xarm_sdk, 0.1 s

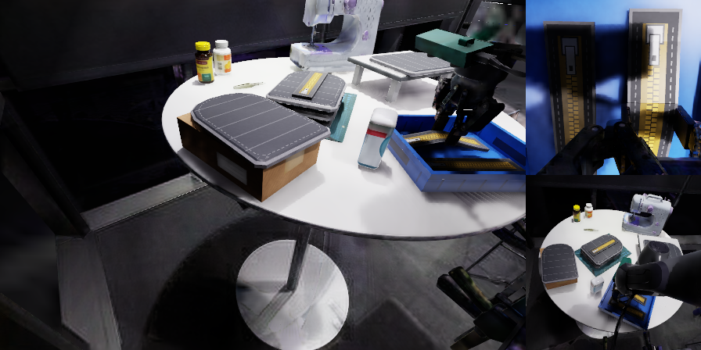R 463 -43 31, 0 1 -100, 86 -51 -1, 43. Camera 289 508 273, 64 -44 -63, -54 -84 4
arm.set_servo_cartesian([462.7, -42.6, 31.1, -179.6, -0.3, 59.6])
arm.set_gripper_position(420)

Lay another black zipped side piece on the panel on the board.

arm.set_servo_cartesian([462.0, -43.1, 82.2, -179.8, -0.1, 59.8])
arm.set_gripper_position(28)
